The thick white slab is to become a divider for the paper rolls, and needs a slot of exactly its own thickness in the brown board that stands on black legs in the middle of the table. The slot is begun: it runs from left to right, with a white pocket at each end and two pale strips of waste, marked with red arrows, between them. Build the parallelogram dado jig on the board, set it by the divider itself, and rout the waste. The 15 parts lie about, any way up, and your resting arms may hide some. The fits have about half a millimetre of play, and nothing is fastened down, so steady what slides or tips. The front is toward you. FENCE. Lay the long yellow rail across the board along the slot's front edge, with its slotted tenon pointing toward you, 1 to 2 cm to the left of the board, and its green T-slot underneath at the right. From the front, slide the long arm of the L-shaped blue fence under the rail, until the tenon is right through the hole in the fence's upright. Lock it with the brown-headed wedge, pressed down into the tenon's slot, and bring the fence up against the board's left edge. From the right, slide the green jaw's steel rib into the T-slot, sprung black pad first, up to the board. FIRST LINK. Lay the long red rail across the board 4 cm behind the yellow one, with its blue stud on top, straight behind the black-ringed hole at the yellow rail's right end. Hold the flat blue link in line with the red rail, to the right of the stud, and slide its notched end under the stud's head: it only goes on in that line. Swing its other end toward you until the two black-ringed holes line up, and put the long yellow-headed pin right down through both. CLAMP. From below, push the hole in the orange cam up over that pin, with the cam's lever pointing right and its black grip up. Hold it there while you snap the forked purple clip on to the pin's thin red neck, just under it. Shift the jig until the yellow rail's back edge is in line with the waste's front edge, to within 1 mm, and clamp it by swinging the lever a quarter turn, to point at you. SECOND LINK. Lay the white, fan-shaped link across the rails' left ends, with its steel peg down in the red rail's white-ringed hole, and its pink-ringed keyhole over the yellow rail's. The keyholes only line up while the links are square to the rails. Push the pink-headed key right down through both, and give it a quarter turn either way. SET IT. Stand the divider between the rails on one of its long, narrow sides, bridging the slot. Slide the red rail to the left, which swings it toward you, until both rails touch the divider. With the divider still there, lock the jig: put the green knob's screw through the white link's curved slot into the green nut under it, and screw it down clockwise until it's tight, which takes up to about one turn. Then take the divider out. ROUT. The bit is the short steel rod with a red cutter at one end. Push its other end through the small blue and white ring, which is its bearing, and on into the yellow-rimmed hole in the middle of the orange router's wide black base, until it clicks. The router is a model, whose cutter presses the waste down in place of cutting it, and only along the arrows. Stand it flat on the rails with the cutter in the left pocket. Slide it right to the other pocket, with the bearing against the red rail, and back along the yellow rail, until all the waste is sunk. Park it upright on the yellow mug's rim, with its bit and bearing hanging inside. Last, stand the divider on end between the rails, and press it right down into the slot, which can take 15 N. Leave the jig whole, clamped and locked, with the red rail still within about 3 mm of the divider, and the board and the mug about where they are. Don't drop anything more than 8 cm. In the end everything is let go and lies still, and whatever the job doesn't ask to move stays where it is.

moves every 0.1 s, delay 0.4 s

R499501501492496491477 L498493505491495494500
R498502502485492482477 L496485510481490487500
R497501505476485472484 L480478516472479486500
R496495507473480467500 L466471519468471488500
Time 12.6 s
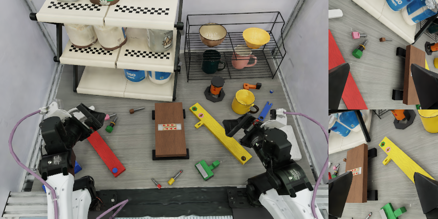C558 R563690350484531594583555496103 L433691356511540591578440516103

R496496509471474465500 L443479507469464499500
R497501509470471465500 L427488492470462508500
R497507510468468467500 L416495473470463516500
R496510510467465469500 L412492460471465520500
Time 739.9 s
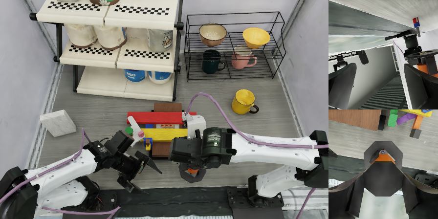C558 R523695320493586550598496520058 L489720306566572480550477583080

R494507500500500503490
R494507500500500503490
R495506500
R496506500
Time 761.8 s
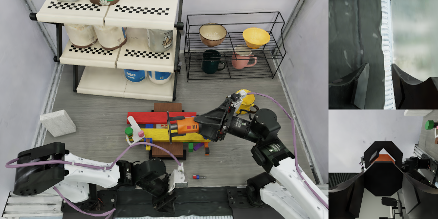C558 R523665339409503541503600499058 L509729287576558469498455411037

L506502513508498494500
L506502514508498494500
L507501516508498494500
L506502517508497493500
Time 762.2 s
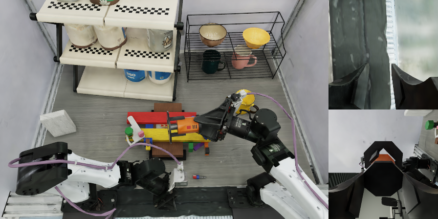C558 R523665339409503541503600499058 L511729290578556472497458409037

L506501517509497493500
L506501517509497493500
L507499518509497492500
L507499519510497492500
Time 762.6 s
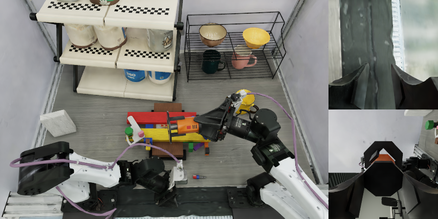C558 R523665339409503541503600499058 L512729293581554476497463407037

L506499520510497492500
L507498521511497491500
L507496524513496490500
L507495526514495490500
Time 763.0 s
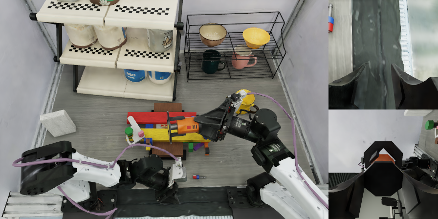C558 R523665339409503541503600499058 L513729297584551481498469405037

L508493530516494489500
L510491535518493487500
L513493534517493488500
L517493531516493488500
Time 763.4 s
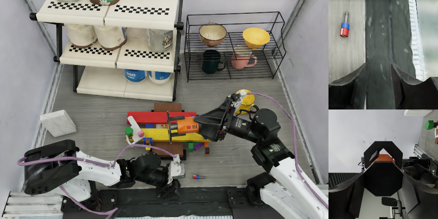C558 R523665339409503541503600499058 L514729302587547488499476403037

L521495522512496491500
L524495515509497492500
L525493511507498493500
L527489509506498492500
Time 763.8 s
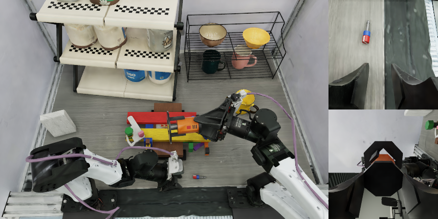C558 R523665339409503541503600499058 L516730310591542498503488401037

L521487507506499492500
L516487504505499493500
L511488502504500494500
L510488502504500494500
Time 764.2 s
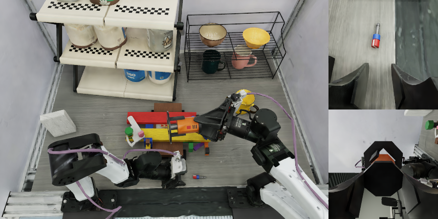C558 R523665339409503541503600499058 L520733314591541503506493400037

L510489501504500495500
L509490501504500495500
L508491501503500496500
L506494502502500497500
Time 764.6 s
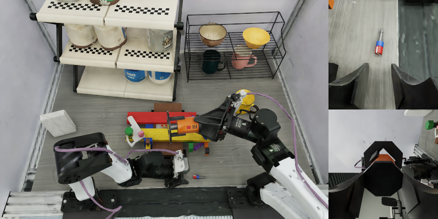C558 R523665339409503541503600499058 L522732315592539505507495400037

L503496502
hold
hold
hold
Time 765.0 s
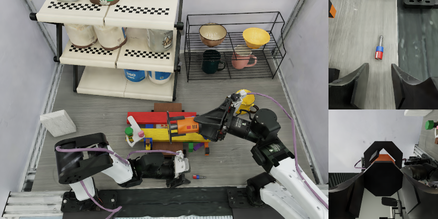C558 R523665339409503541503600499058 L524730315593536505507497400037

hold
L504506500500501500491
L508510500500502500491
L510510500500503500494
L510507499500503499500
L510501498500503497500
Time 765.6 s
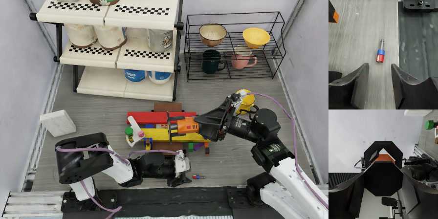C558 R523665339409503541503600499058 L525730316594535506507498400035

L511500497500504497500
L508501496499504498500
L508501496499503498500
L508501495499503498500
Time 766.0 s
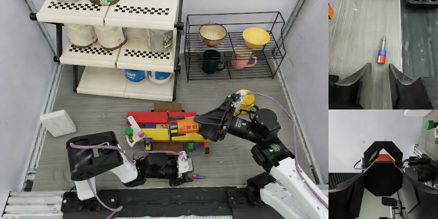C558 R523665339409503541503600499058 L527734317593536505506498400028

L509503495
L507501495
L505499496
L502499496
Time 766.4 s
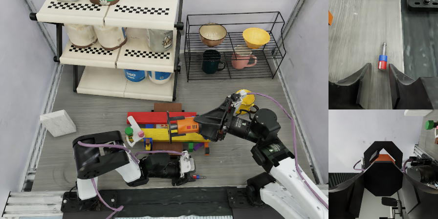C558 R523665339409503541503600499058 L529734317594535505506499400028

L501500496
L500500496
L500500496
L500500496
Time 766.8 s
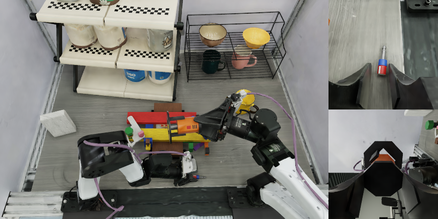C558 R523665339409503541503600499058 L531735317594534504505499400028

L500500497
L500501497
hold
hold
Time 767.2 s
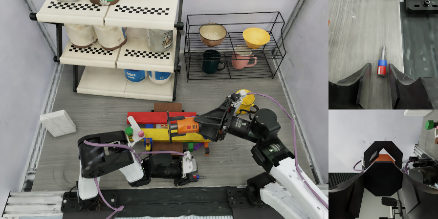C558 R523665339409503541503600499058 L531735317594534504504499400028

hold
hold
hold
L500500500500499500472
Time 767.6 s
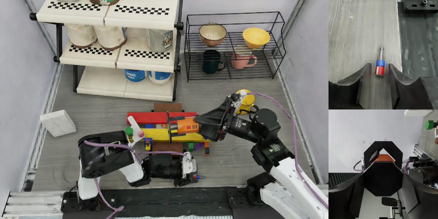C558 R523665339409503541503600499058 L531735316594534502503498400028

L500500500500500500472
L500500501500500500483
L499500502500499500488
L499500502500499500488
L499500502500499500488
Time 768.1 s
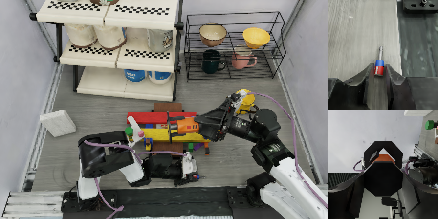C558 R523665339409503541503600499058 L531735316594534502503498400015

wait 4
L492481501502500498490
L484463502503500495490
L469461500503500495490
L458469500502500497490
L460491499
L456506496499502507490
L454506495498502508490
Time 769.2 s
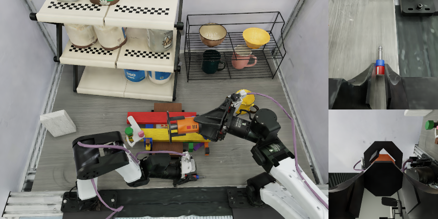C558 R523665339409503541503600499058 L530729316595530502503499400013

L459505495498503507490
L461494495495503506490
L462492494492503508490
L456488493488503510490
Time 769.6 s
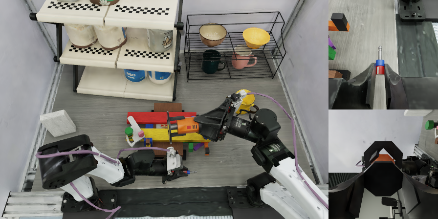C558 R523665339409503541503600499058 L519721316596526505505499400013

L453485491486503510490
L454486490483504511490
L456483488482504511490
L462479490479505510490
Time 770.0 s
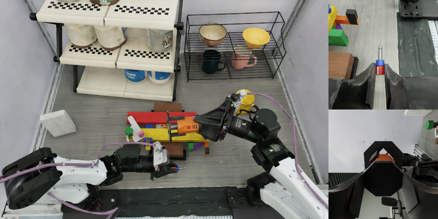C558 R523665339409503541503600499058 L509713318597524506507498400013

L466475492477505508490
L471472495475506507490
L474469496475506505490
L477466495474507504490
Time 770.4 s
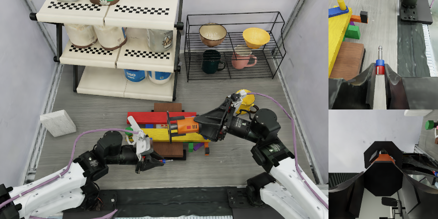C558 R523665339409503541503600499058 L497701321597525508510491401013

L478463495474507502490
L480461495475507501490
L483460494476506499490
L494461493481506499490
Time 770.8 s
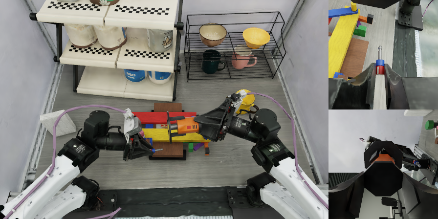C558 R523665339409503541503600499058 L489688326596528507514475404013

L505462493485506498490
L511467491490506498490
L513474492491505498490
L512486489491505499490
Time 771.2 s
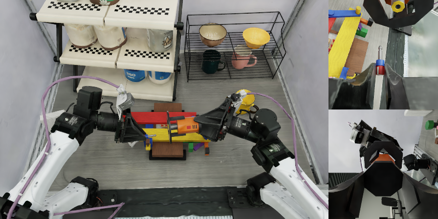C558 R523665339409503541503600499058 L484675333595530502515459410013

L510492490492503499490
L510496492494502499490
L509496494496502499490
L506498496497501500490
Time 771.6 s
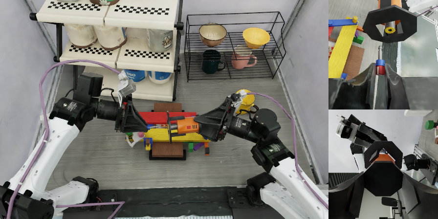C558 R523665339409503541503600499058 L487666335596529498512454412013

L503501496497501501490
L501502497497500501490
L501502496497501501490
L500502495
